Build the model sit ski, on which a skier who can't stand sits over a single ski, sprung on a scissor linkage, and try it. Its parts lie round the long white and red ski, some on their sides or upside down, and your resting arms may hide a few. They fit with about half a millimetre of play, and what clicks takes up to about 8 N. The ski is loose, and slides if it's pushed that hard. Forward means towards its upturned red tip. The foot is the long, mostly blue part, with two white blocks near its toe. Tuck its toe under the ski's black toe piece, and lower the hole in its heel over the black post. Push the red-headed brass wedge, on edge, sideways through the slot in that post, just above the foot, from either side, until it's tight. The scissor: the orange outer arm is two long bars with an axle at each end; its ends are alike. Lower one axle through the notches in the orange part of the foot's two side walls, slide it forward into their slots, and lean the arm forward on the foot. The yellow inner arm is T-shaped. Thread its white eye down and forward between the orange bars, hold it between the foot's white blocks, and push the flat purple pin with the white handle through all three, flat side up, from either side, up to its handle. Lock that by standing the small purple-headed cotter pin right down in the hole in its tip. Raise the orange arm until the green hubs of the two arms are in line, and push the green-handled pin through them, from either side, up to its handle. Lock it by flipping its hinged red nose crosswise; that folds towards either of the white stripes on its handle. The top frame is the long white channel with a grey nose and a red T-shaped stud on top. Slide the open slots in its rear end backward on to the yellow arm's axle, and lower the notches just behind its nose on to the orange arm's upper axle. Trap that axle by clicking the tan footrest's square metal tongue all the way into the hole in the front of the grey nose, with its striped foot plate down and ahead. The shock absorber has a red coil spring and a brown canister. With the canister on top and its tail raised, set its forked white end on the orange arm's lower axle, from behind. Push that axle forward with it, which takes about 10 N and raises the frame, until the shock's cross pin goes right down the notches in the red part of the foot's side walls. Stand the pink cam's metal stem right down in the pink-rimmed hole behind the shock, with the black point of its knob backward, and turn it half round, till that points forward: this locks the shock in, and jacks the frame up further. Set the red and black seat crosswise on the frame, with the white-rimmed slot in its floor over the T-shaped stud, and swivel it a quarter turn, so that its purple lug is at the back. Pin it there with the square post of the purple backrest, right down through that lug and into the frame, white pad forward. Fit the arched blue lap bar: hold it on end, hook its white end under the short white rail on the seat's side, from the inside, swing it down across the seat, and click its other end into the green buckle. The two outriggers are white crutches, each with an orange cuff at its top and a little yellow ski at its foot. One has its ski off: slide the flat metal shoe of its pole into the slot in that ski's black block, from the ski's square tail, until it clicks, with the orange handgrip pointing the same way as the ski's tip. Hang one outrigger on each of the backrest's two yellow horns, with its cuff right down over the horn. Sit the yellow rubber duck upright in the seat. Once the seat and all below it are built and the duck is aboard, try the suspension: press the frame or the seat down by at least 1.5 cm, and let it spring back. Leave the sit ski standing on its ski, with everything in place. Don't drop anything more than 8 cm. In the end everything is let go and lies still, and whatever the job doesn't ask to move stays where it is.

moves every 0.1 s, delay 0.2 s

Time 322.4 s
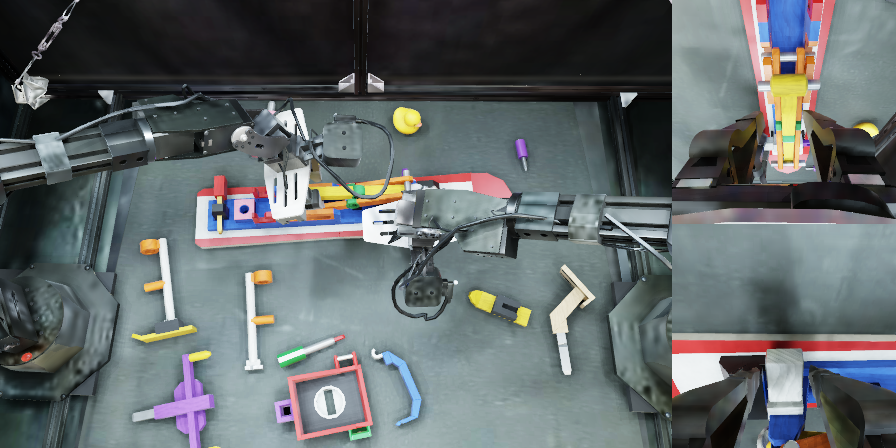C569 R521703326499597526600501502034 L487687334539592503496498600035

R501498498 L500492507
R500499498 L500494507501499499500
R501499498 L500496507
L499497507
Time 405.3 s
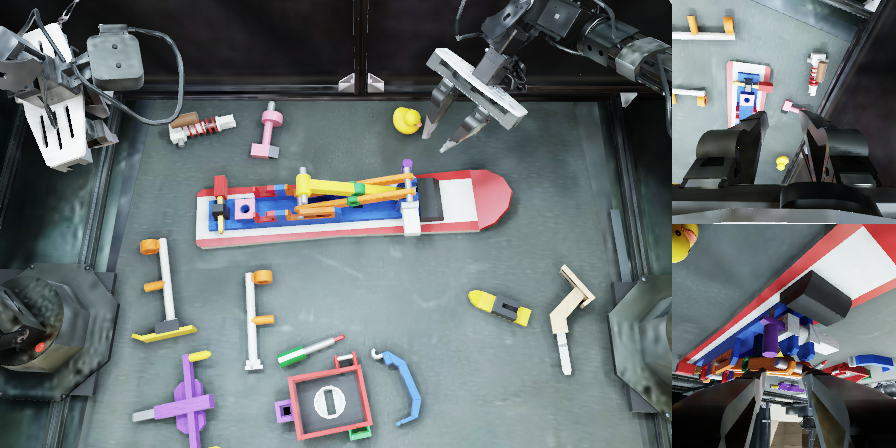C569 R532684351452576455430499572024 L425649339517596523476482595028

R527466489513497493500 L512510497502513502500
R520475492510498495500 L509509497501510501500
R522477491509498495500 L509509497501510501500
R526476490510498494500 L510509497502512501500
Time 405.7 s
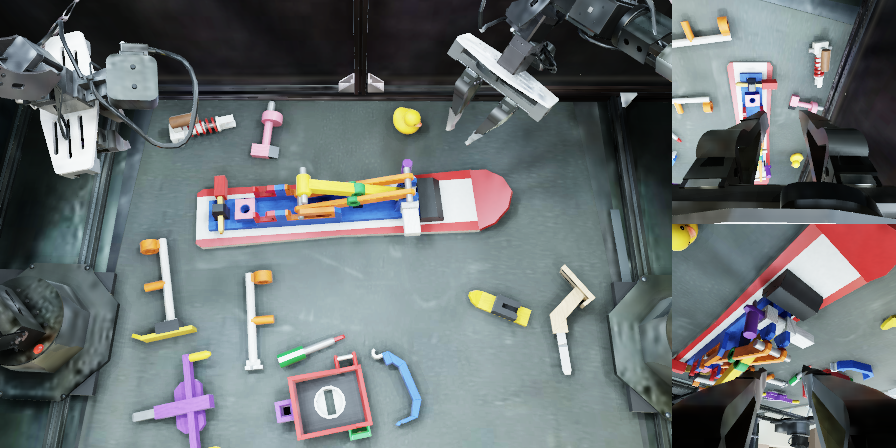C569 R539674349459583463428495569024 L429651338519596523490479597028

R530471488513498493500 L513511496502514502500
R522479492510499494500 L509509496501510502500
R524480492510500494500 L509508496502509502500
R528480489511500493500 L510509495502511502500
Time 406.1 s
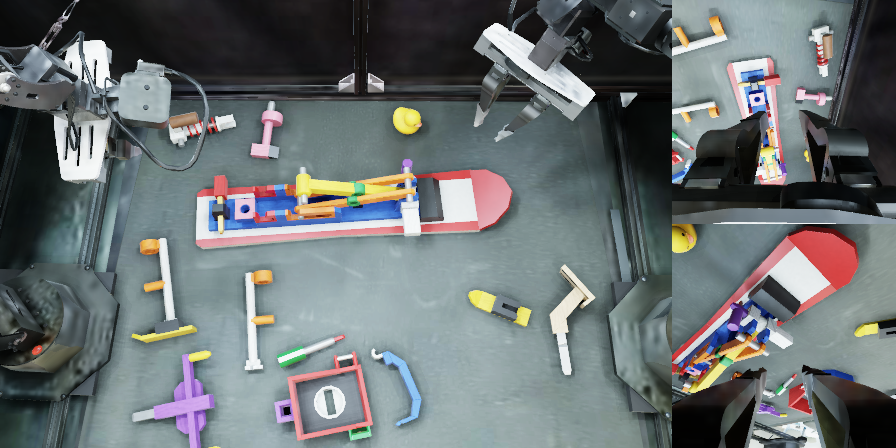C569 R548666346465590473426492567024 L432653337521595523503476597028

R532476488513500492500 L512511494502514502500
R524482491510500494500 L509509496502510501500
R525484490509500494500 L509508495502510501500
R529483490511501493500 L510509494502512501500
